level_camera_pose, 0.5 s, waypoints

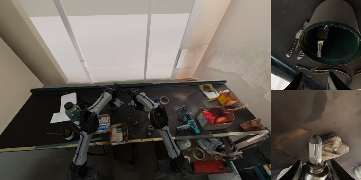R 62 841 543, 29 94 16, 29 -25 93, 32. L -223 796 599, -28 87 41, -53 22 -82, 29. Camera 907, 0 74 68, 100 0 0
R516710386529594516529475593032 L444699400472587541447522418029

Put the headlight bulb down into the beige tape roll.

R524696406531585542504455589026 L444699400472587541447522418030
